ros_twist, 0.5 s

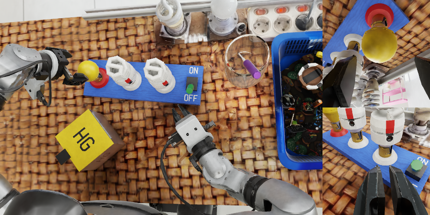R 254 -94 82, 78 56 -30, 58 -82 -2, 9. L 348 144 131, 19 -27 -94, 78 63 -2, 67. Camera 145 -202 853, 15 19 -97, 4 -98 -18

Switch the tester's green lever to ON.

right_twist: {linear: {x: 0.003, y: -0.014, z: -0.008}, angular: {x: -0.05, y: 0.06, z: -0.19}}
right_gripper: {position: 0.008}
left_twist: {linear: {x: -0.016, y: 0.038, z: 0.033}, angular: {x: -0.03, y: -0.02, z: 0.10}}
left_gripper: {position: 0.069}
